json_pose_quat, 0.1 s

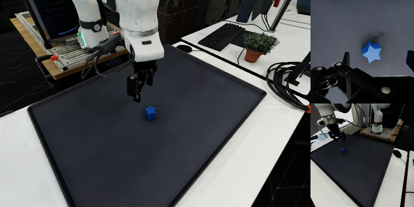R 609 -127 117, -2 -1 -100, -40 92 0, 88. Camera 912 -364 469, -50 48 -72, 67 74 3
{"arm": {"position": [0.609, -0.127, 0.117], "rotation": [0.010, 0.205, -0.979, 0.003], "gripper": 0.088}}

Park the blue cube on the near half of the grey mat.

{"arm": {"position": [0.620, -0.129, 0.105], "rotation": [0.001, 0.208, -0.978, -0.003]}}
